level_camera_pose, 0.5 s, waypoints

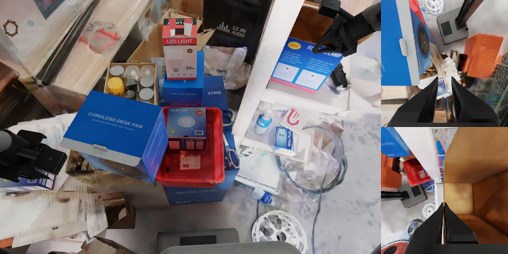R 357 487 519, -48 85 21, 38 -1 92, 2. L -325 528 179, 19 98 -5, -27 0 -96, 27. Camera 1023, 0 87 48, 100 0 0
R589622380452585521538499592002 L419632295519598495473500404027

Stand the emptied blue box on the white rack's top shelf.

R589622380452585521539499592030
